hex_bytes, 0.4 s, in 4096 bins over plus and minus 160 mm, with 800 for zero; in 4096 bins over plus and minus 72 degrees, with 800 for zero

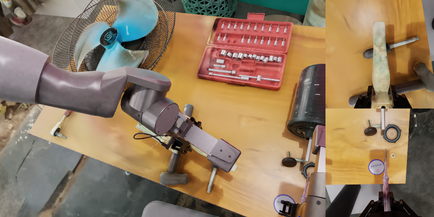R 111 604 36, 2 100 7, 93 1 -38, 10. L -98 637 217, 10 99 5, -61 10 -78, 34. Camera 714, -24 87 44, 96 27 0

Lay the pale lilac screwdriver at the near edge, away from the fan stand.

7FB7FD803800800800FFFA516CF85781987CBB1FFF
